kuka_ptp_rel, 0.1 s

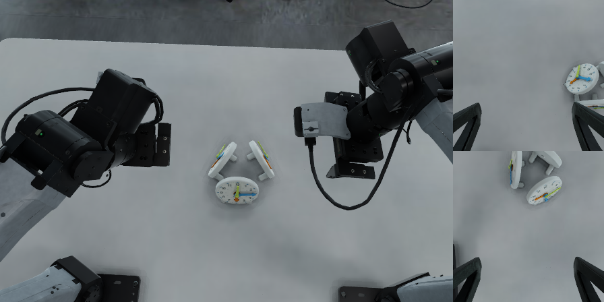R joints 23 92 91 -84 -15 -70, 257 -145 215, -2 27 -96, 100 6 0, 98. L joints -31 70 70 -66 -14 -27, 254 194 224, 46 1 -89, -1 -100 -2, 97. Camera 20 22 798, 36 2 -93, 5 -100 0

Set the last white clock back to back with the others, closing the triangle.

END
